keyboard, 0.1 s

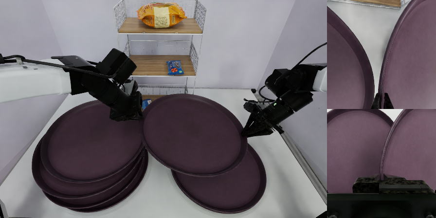R 270 414 350, -59 80 -8, -81 -58 12, 7. L -71 384 395, 45 84 29, 89 -45 -9, 6. Camera 589, 1 66 75, 100 -1 0

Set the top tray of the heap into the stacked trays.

R> d9 f7 w2 q1 x7 L> d8 f8 s5 q1 x6
